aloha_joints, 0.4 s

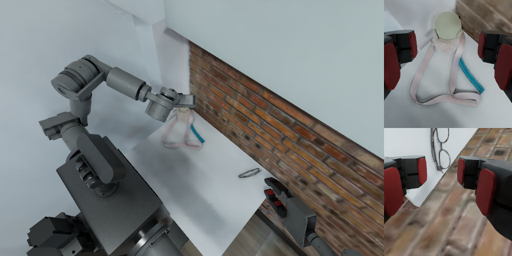R joints 17 34 -43 -64 -7 -53 0, 557 -387 111, 42 70 -58, 32 49 81, 61. L joints -72 113 -153 78 38 86 -116, 513 243 263, 41 36 -84, 65 -76 0, 106. Camera 86 -283 1106, 37 38 -85, 72 -69 0
[-1.262, 1.967, -2.669, 1.359, 0.663, 1.507, -2.019, 1.00, 0.297, 0.599, -0.756, -1.112, -0.129, -0.926, 0.008, 0.57]

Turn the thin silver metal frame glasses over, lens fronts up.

[-1.265, 1.946, -2.668, 1.376, 0.661, 1.500, -2.013, 1.00, 0.333, 1.077, -0.802, -0.776, -0.284, -1.156, 0.299, 0.34]
